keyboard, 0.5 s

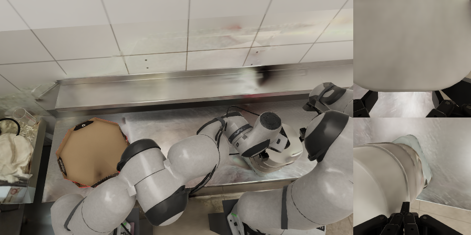R 586 973 331, -26 94 -23, 95 29 13, 0. L 375 991 292, 20 98 1, 20 -3 -98, 85. Camera 1213, -1 91 42, 100 1 0

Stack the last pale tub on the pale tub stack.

R> d41 r58 w3 z40 L> a34 r55 s6 x1
